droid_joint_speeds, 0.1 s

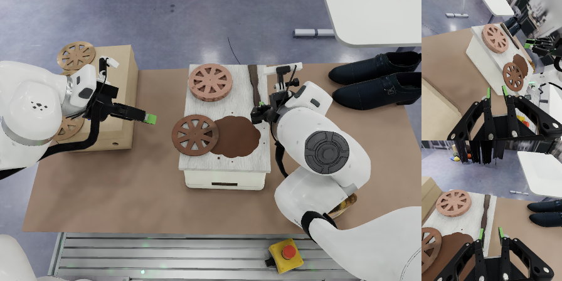R joints -16 -34 55 -158 2 179 33, 447 -126 202, 73 10 -67, 19 -98 7, 42. L joints -51 -31 38 -152 -41 143 46, 424 197 185, 13 -73 -67, -48 -64 60, 35. Camera -11 0 869, 47 4 -88, 0 -100 -4

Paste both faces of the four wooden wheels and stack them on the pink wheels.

[-0.12, -0.18, 0.25, 0.03, 0.13, 0.00, 0.28, 0.52, -0.27, -0.03, 0.49, 0.08, -0.40, -0.49, 0.27, 0.59]
